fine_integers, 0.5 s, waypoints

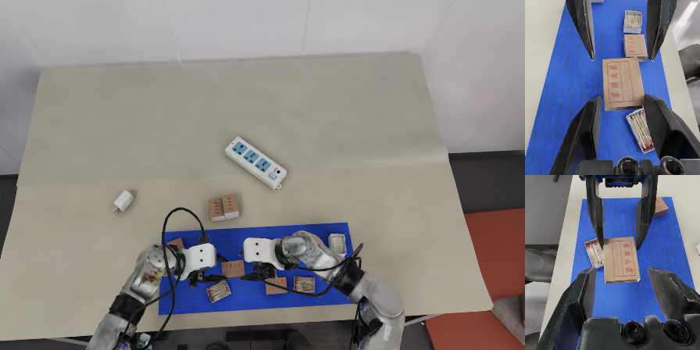R 284 52 91, -8 76 -64, 100 10 -1, 49. L 279 100 79, 5 -78 -62, -100 -7 1, 37. Camera 60 19 1020, 44 -1 -90, 0 -100 1
28376,5241,9139,-16077,-17619,-7415,4896,27925,10023,7914,17499,-16300,8382,3650

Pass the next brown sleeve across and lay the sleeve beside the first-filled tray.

28369,5781,7549,-15957,-17813,-7277,4980,27923,10031,7925,17481,-16293,8391,3524
